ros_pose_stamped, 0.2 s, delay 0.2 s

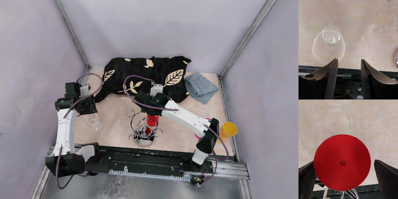R 246 -37 242, 67 -8 -74, -7 -100 5, 89. L 214 323 217, 51 -7 -86, 13 -98 16, 34. Camera -179 -30 1000, 54 3 -84, 8 -100 1
right_pose: {position: {x: 0.2457, y: -0.0366, z: 0.2416}, orientation: {x: 0.933, y: -0.027, z: 0.358, w: 0.035}}
right_gripper: {position: 0.0890}
left_pose: {position: {x: 0.2143, y: 0.3232, z: 0.2167}, orientation: {x: 0.960, y: 0.086, z: 0.259, w: 0.061}}
left_gripper: {position: 0.0335}

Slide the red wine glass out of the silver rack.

right_pose: {position: {x: 0.2537, y: -0.0292, z: 0.2399}, orientation: {x: 0.932, y: -0.032, z: 0.361, w: 0.016}}
left_gripper: {position: 0.0342}
